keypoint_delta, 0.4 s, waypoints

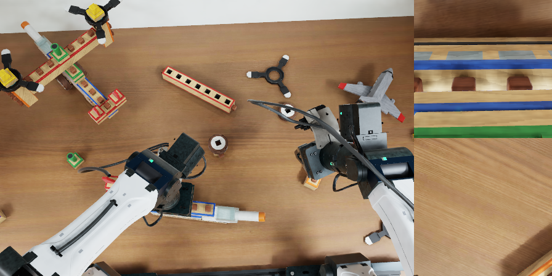R 221 714 248, -23 88 41, 91 5 41, 55. L -83 777 144, 0 100 -1, 99 -1 -11, 64. Camera 893, -1 93 36, 100 1 0

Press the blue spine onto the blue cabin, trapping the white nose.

R500500500496500498504500502 L500510498457501501537500493
